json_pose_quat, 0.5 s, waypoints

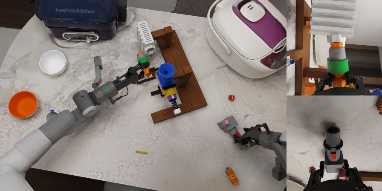R 365 -316 81, 24 19 -95, -63 77 -1, 43. L 540 82 148, 68 -73 -3, 12 7 99, 26. Camera 178 29 949, 30 5 -95, 16 -99 0
{"right": {"position": [0.365, -0.316, 0.081], "rotation": [0.148, -0.333, 0.930, 0.047], "gripper": 0.043}, "left": {"position": [0.540, 0.082, 0.148], "rotation": [0.663, 0.648, 0.310, 0.212], "gripper": 0.026}}

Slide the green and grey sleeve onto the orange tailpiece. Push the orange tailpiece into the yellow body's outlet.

{"right": {"gripper": 0.044}, "left": {"position": [0.541, 0.071, 0.149], "rotation": [0.661, 0.648, 0.312, 0.215], "gripper": 0.000}}
